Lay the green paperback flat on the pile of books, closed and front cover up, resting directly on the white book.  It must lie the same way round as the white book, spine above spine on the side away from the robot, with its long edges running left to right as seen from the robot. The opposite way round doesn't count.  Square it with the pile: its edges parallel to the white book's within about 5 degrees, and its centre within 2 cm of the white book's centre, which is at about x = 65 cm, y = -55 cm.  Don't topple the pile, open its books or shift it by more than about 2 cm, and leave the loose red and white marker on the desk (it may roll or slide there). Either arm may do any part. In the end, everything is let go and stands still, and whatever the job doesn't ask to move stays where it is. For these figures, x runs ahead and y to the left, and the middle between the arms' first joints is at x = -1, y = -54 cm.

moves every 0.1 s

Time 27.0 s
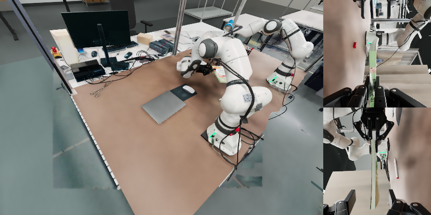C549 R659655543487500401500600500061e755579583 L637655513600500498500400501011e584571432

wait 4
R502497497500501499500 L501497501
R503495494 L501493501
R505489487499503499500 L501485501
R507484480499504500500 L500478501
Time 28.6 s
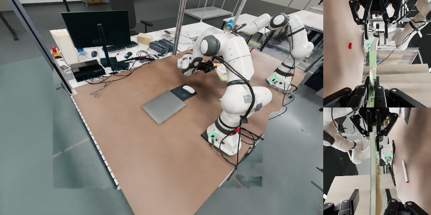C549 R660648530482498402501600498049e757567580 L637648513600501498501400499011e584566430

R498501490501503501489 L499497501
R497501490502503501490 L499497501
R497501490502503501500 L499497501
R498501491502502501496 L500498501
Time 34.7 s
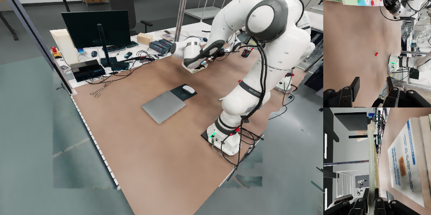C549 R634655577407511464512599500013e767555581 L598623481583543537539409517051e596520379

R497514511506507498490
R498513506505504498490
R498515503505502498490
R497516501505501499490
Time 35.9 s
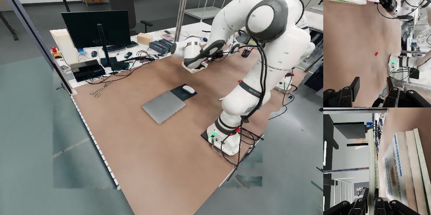C549 R633661582405512471513599499013e766559583 L598623481583543536539410517051e596520379

R497509496505499499490
R497508496505499499490
R497509496505499499490
R497508496504499499490
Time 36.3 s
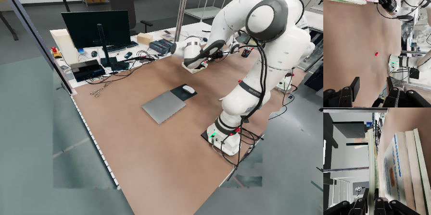C549 R633662581405513471513599502013e765559583 L598623481583543536539410517051e596520379

R498506498503500499490
R499503500
hold
R501499502
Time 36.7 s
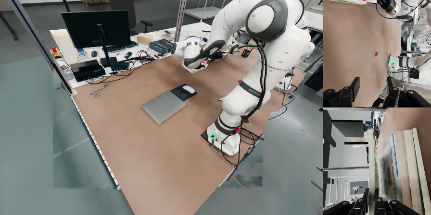C549 R632663581405514471514599504013e764560582 L598623481583543536539410517051e596520379

R501499502
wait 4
R501500499
R501501498
R502503498
R502506497500501500490
R503507496
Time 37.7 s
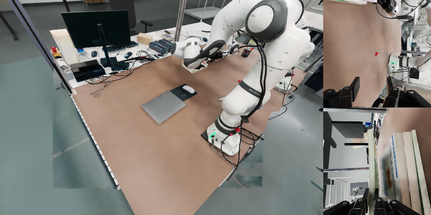C549 R632664582405514472514599504013e764560582 L598623482583543536539410517051e596520380

R503507495
R502505495500501497514
R501503495501501495510
R498502494503500490524
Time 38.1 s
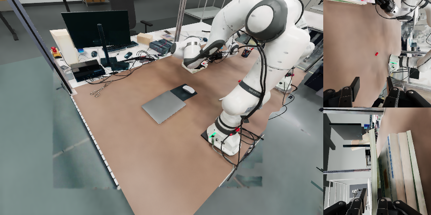C549 R632666582405516474516599504023e764560582 L598623482583543536539410517051e596520380

R496501493504499486514
R494501493505499482522
R493500493504499481510
R494500493503499482513
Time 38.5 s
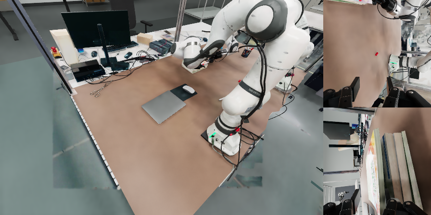C549 R630667581408531476530595509047e761558578 L598623482583543536539410517051e596520380

R496502494503499484500
R499504496502498488500
R502506499501498490500
R506506502500499493500
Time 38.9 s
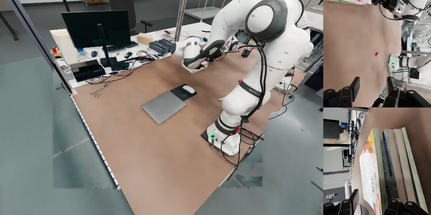C549 R628668579412541476539591511050e759556574 L598623482583543536539410517051e596520380

R508504504500499495500
R512503504500499496500
R516503505500499496500
R522502505500498496500
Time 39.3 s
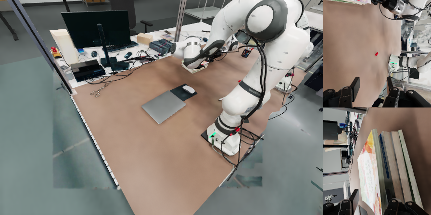C549 R629669580412542477540591511050e759556574 L598623482583543536539410517051e596520380

R527501504500498496500
R532497504500498497500
R538493505499498497500
R543486506499497498500
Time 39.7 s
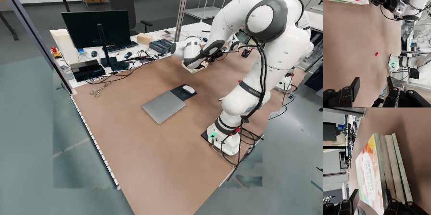C549 R634669582412543478541590511050e762553574 L598623482583543536539410517051e596520380

R546479506499497498500
R550468506500495498500
R553460504499493497500
R554450502499490496500
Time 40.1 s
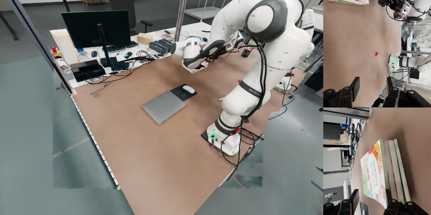C549 R643660586412542475539591513050e769545573 L598623482583543536539410517051e596520380

R554444501499488496500
R551445499499488496500
R548450498499488496500
R541464496499490495500
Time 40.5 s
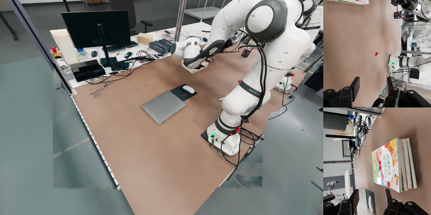C549 R651645589415541467537591517050e778535567 L598623482583543536539410517051e596520380

R535476496499492495500
R527490495498495495500
R521499494498497495500
R517504495498498495500
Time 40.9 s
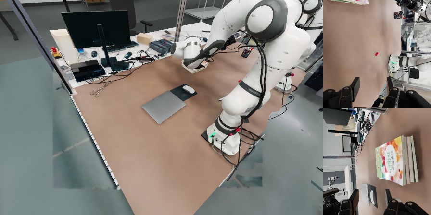C549 R656637589417541463536591520050e782530563 L598623482583543536539410517051e596520380

R516505495498498495500
R515504496499498495500
R514504497499498495500
R512502498499499496500
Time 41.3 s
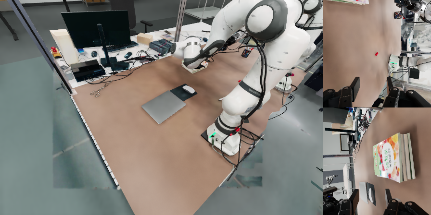C549 R658639588418543462539590519050e783530562 L598623482583543536539410517051e596520380

R509500499
R505499499
R503499499
hold
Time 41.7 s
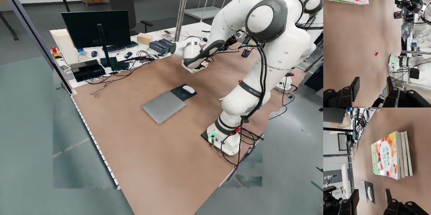C549 R660638588419544461540590519050e784529561 L598623482583543536539410517051e596520380

hold
hold
R498501500
R498501501
R498501501
R498501501
R498501501
R498501501
R498501501
R498501501
R498501501
R498501501
R498501501
R498501501
R498501501
R498501501
R498501500
R498501500
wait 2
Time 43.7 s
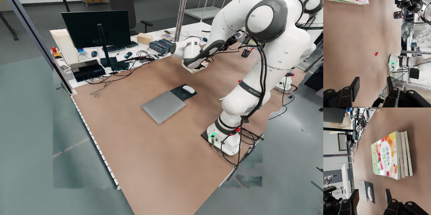C549 R660638588419544461540590519050e784529561 L598623482583543536539410517051e596520380

hold
hold
hold
hold
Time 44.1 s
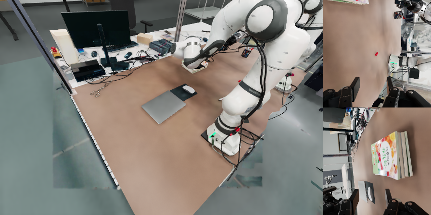C549 R660639588419544461540590519050e784529562 L598623482583543536539410517051e596520380

done
